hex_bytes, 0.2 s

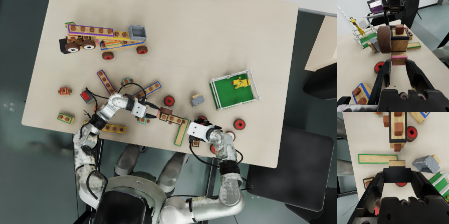R 119 851 -1, -43 86 29, 32 -15 94, 52. L -46 842 55, 90 36 -26, -34 17 -93, 31. Camera 935, 0 100 7, 100 0 0

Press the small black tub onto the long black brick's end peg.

80C8067F97FC7FD803DCB800800800800800800FFF
